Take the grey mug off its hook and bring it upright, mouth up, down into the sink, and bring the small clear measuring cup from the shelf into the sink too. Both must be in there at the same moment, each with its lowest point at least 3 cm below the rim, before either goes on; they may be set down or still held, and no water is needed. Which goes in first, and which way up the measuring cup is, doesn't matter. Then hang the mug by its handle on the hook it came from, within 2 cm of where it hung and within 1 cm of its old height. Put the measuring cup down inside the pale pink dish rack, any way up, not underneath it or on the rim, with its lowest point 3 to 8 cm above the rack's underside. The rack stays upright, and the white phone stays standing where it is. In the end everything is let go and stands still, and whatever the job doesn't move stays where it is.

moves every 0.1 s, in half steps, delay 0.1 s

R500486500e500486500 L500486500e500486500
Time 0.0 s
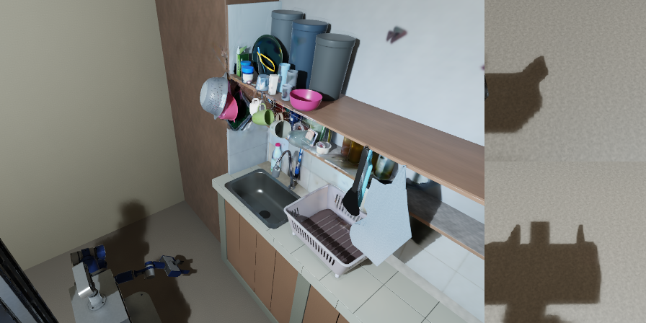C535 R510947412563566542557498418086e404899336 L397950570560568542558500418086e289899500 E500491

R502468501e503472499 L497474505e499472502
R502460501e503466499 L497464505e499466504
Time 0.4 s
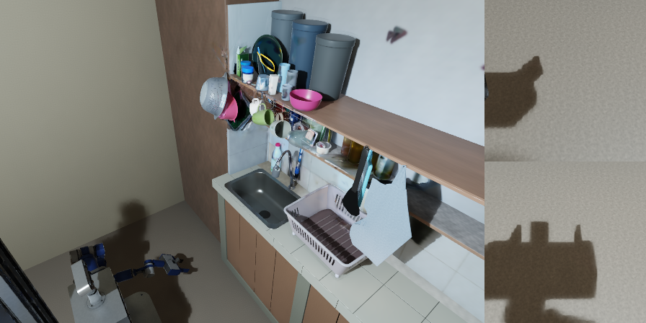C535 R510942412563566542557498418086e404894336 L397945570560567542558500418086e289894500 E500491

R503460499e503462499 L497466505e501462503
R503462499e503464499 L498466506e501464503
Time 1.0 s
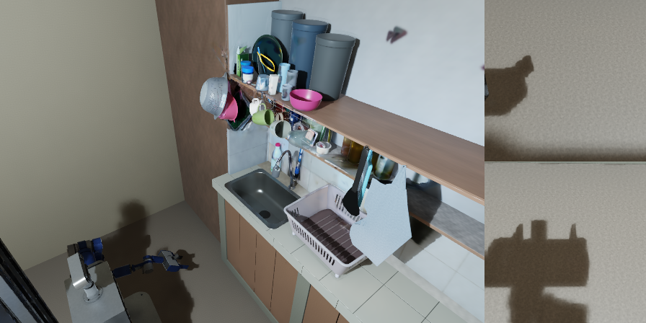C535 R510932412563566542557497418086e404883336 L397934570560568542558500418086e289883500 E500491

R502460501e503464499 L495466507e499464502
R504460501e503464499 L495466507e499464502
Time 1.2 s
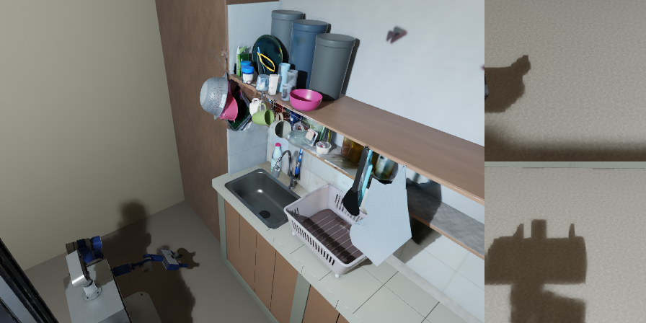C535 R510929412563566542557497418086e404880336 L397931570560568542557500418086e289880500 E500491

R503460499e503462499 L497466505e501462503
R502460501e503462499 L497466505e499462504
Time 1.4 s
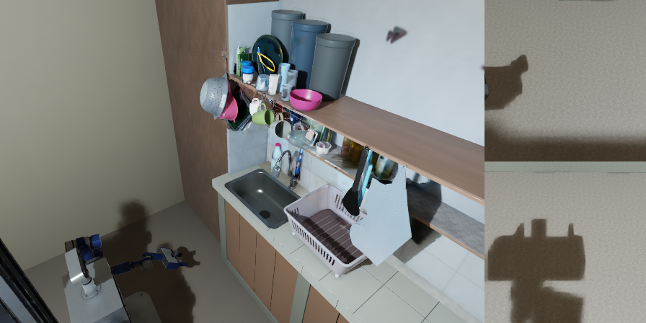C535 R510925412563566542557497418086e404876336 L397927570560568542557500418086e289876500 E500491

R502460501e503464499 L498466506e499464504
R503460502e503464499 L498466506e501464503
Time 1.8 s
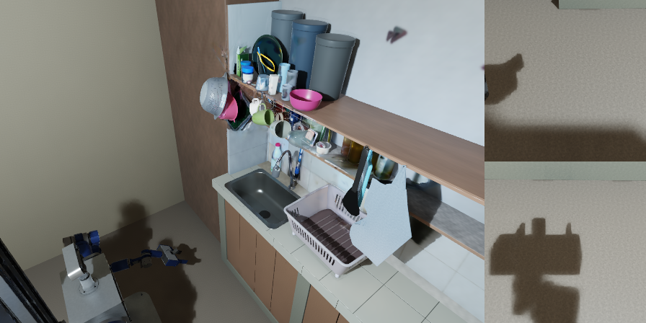C535 R510918412563566542557497418086e404869336 L397920570560568542557500418086e289869500 E500491

R502460501e503464499 L497466505e499464502
R504460501e503462499 L497466505e499462502
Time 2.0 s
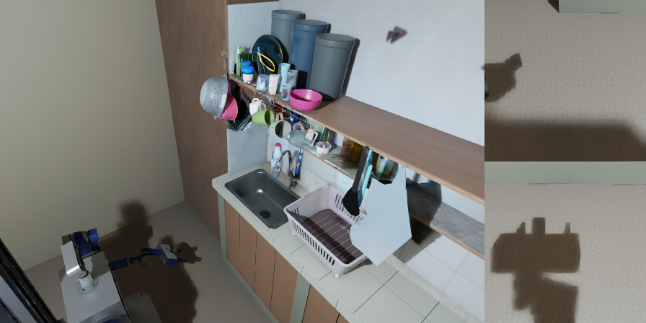C535 R510914412563566542557497418086e404865336 L397916570560568542557500418086e289865500 E500491

R503460499e503462499 L497466505e499462504
R502460501e503464499 L498466506e499464504
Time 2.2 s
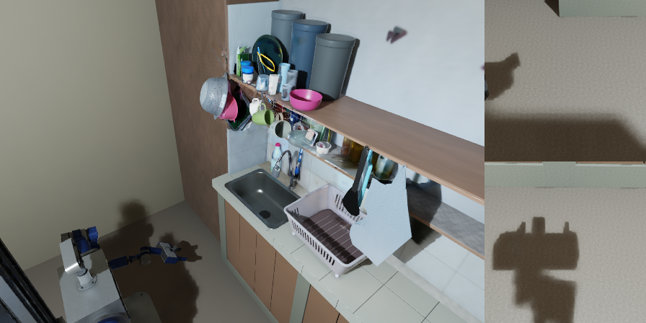C535 R510910412563566542557497418086e404861336 L397912570560567542558500418086e289861500 E500491

R503460502e503464499 L497466508e501464503
R503460502e503464499 L497466505e499464502
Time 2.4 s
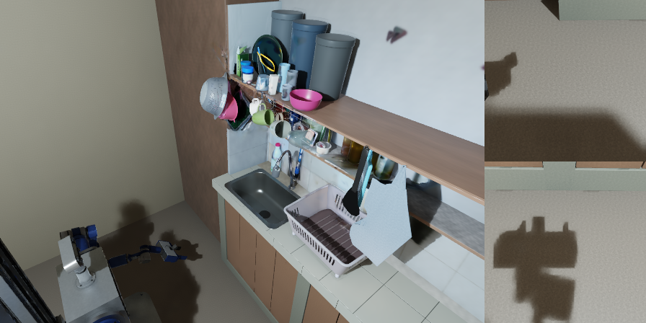C535 R510908412563566542557497418086e404859336 L397910570560568542558500418086e289859500 E500491

R502460501e503464499 L497466505e499464502
R502460501e503464499 L497466505e499464502
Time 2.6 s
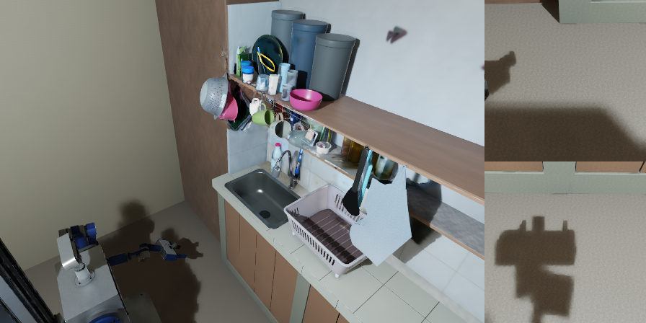C535 R510904412563566542557497418086e404855336 L397906570560568542557500418086e289855500 E500491

R502460501e503464499 L497466505e498464503
R503460502e503464499 L497466505e498464503
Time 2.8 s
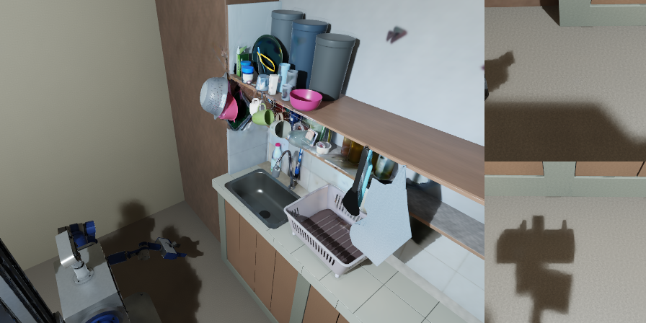C535 R510900412563566542557497418086e404851336 L397902570560568542557500418086e289851500 E500491

R503460502e503462499 L497466505e501464503
R503460499e504462498 L497466505e501462503
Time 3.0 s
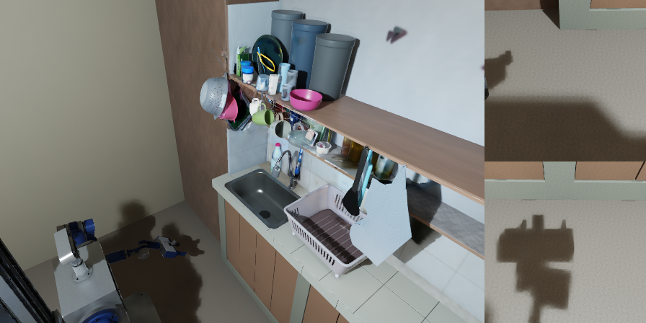C535 R510896412563566542557497418086e404847336 L397899570560568542557500418086e289848500 E500491

R503460499e502464497 L497466505e501464503
R502460501e503464499 L498466506e501464503
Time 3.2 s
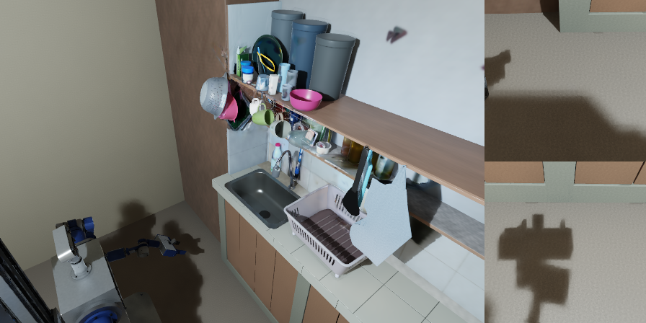C535 R510893412563566542557497418086e404844336 L397895570560568542557500418086e289844500 E500491

R503460502e503464499 L498466506e501464503
R503460502e503462499 L497464505e499462502
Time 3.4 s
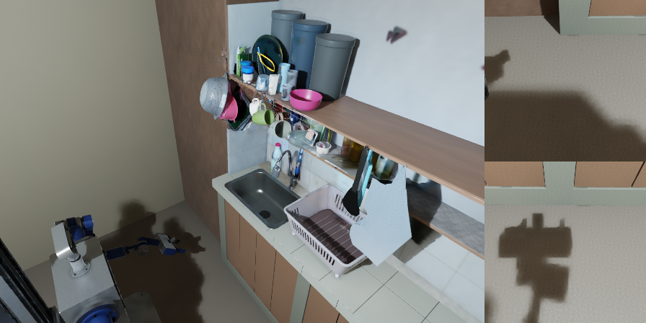C535 R510890412563566542557497418086e404841336 L397893570560568542557500418086e289841500 E500491

R502460501e503464499 L497466505e498462503
R502460501e501464498 L497466505e499464504
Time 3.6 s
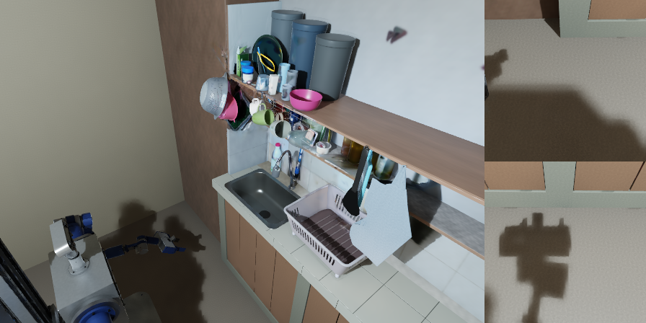C535 R510886412563566542557497418086e404837336 L397888570560568542558500418086e289837500 E500491

R502460501e503464499 L497466505e501464503
R502460501e503464499 L497466505e501464503
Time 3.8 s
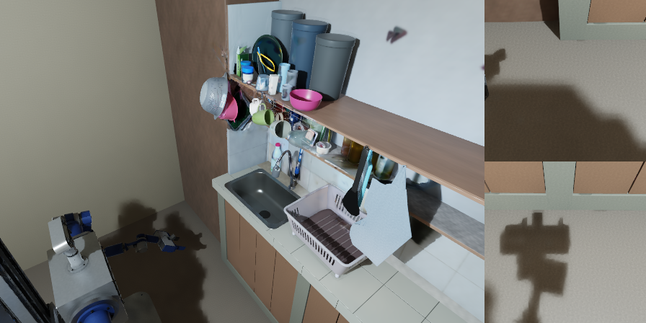C535 R510883412563566542557497418086e404834336 L397886570560568542558500418086e289834500 E500491

R504460501e503464499 L497466505e501464503
R503460502e503464499 L497466508e501464503
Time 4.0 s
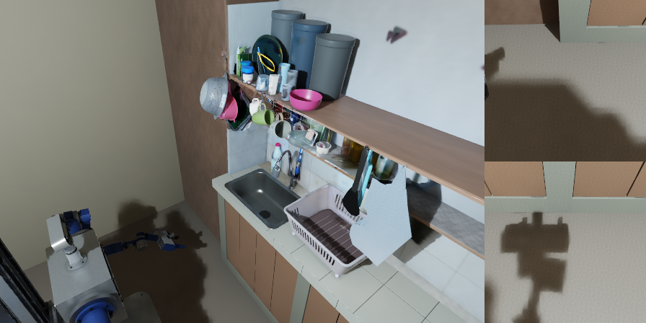C535 R510879412563566542557497418086e404831336 L397882570560568542558500418086e289831500 E500491

R502460501e503462499 L498466506e501462503
R502460501e503462499 L497466505e498462503
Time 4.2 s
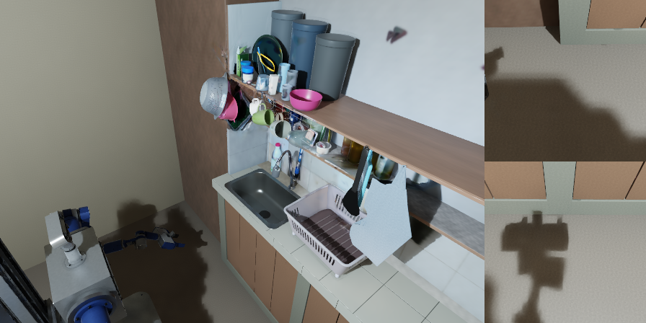C535 R510875412563566542557497418086e404826336 L397878570560568542557500418086e289827500 E500491

R502460501e503464499 L497466505e498464503
R504460501e503464499 L497466505e499464502
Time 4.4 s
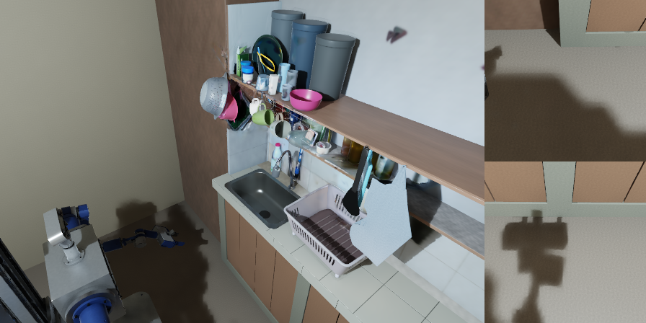C535 R510872412563566542557497418086e404824336 L397875570560568542557500418086e289824500 E500491

R504462501e503464499 L497466505e499464502
R502462501e503464499 L497466505e499464502
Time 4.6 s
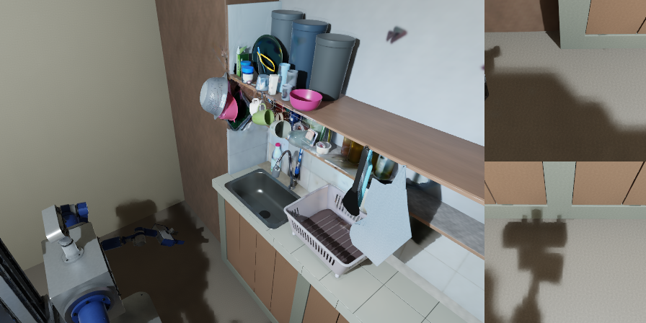C535 R510868412563566542557497418086e404819336 L397871570560568542557500418086e289820500 E500491

R502460501e503464499 L497466505e501464503
R502460501e503464499 L495466507e499462504
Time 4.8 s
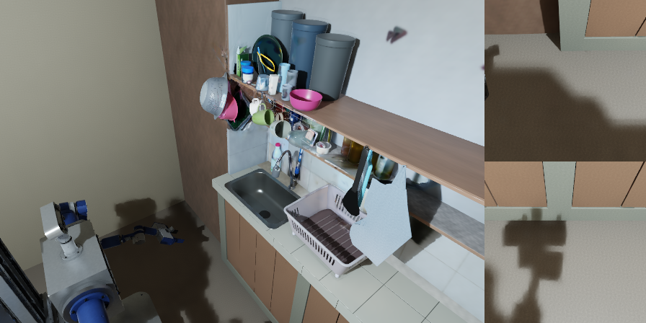C535 R510865412563566542557497418086e404816336 L397867570560568542557500418086e289816500 E500491

R502460501e503462499 L497466508e499462504
R503464502e503468499 L497470505e501468503
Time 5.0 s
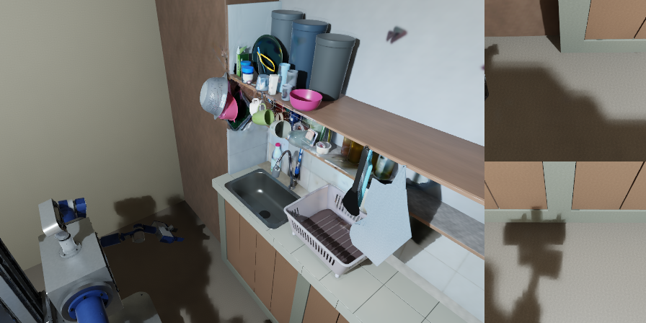C535 R510862412563566542557497418086e404813336 L397865570560568542557500418086e289813500 E500491

R504478501e503482499 L497484505e499482502
R502490501e503494499 L497496505e501494503
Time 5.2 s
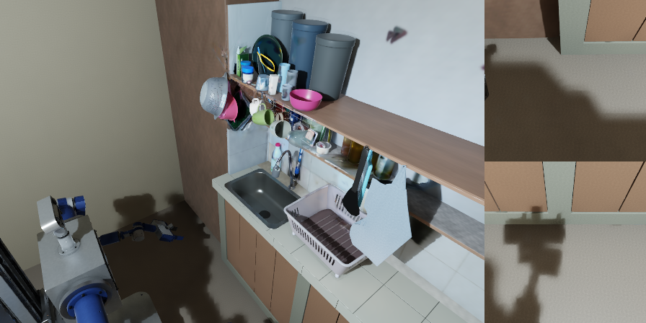C535 R510859412563566542557497418086e404811336 L397862570560568542557500418086e289811500 E500491

R502494501e503498499 L497500505e501498503
R503494502e503498499 L497502505e501498503
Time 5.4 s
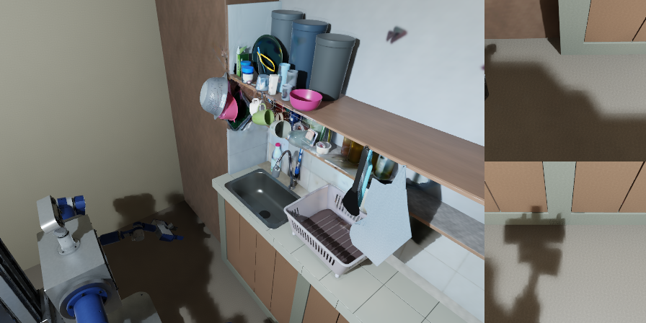C535 R510859412563566542557497418086e404810336 L397862570560568542558500418086e289810500 E500491

R503496502e503498499 L497502505e499498504
R502496501 L498500506
R500496500 L499500504
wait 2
E500618
E500618
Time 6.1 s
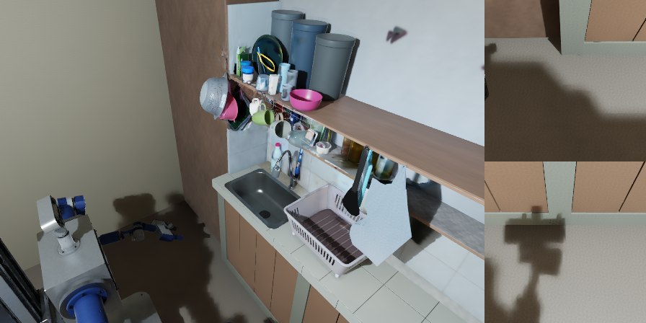C535 R510859412563566542557498418086e404810336 L397862570560568542558500418086e289810500 E500496

E500575
E500520
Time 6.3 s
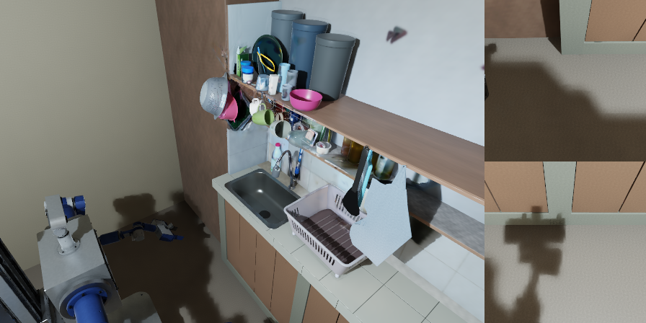C535 R510859412563566542557498418086e404810336 L397862570560568542558500418086e289810500 E500512

hold
hold
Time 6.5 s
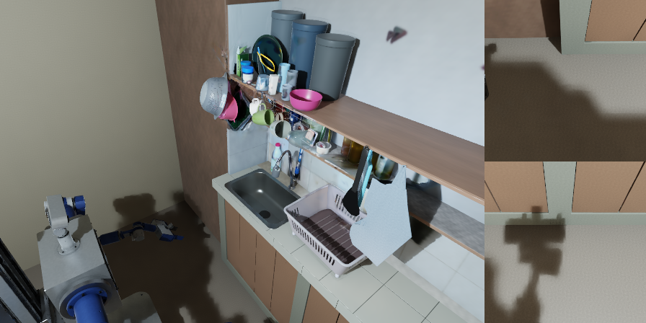C535 R510859412563566542557498418086e404810336 L397862570560568542558500418086e289810500 E500515

R482462519506496499500 L496468502
R464424538511492498500 L492438504502498497500
